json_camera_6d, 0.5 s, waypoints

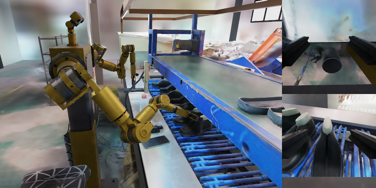R 374 149 1191, 80 27 53, 45 31 -84, 91. L -72 -62 1723, 2 94 34, 14 33 -93, 90. Camera 644, 0 -94 -34
{"right": {"position": [0.374, 0.149, 1.191], "rotation": [0.388, -0.913, -0.127, 0.449, 0.308, -0.839], "gripper": 0.091}, "left": {"position": [-0.072, -0.062, 1.723], "rotation": [0.989, -0.065, 0.129, 0.143, 0.334, -0.932], "gripper": 0.090}}

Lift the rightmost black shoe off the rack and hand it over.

{"right": {"position": [0.412, 0.218, 1.237], "rotation": [0.432, -0.896, -0.103, 0.442, 0.310, -0.842], "gripper": 0.091}, "left": {"position": [-0.072, -0.062, 1.723], "rotation": [0.990, -0.065, 0.129, 0.143, 0.333, -0.932], "gripper": 0.090}}
